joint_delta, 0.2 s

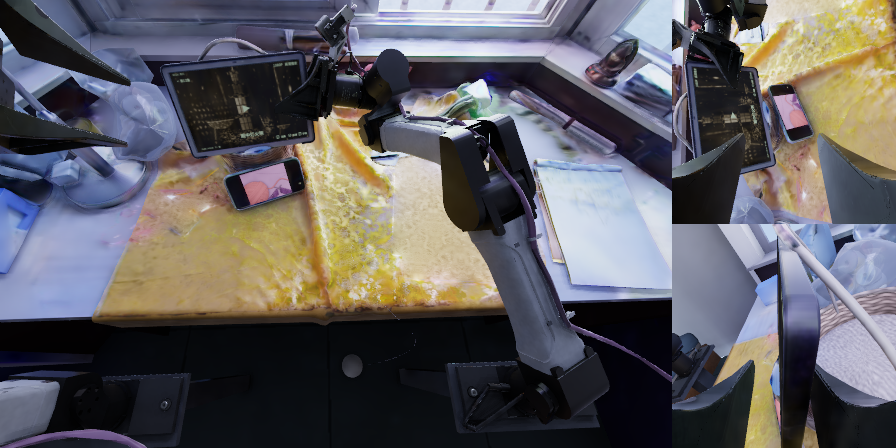R joints 24 156 120 65 -66 55, 487 67 180, -5 98 19, 87 13 -47, 42. L joints -4 83 103 -84 56 91, 276 191 353, 19 -84 -51, -90 7 -44, 59. Camera 49 -12 549, 45 -3 -89, -3 -100 2

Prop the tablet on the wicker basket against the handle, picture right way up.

R482497484521473516501 L500500500500500500501
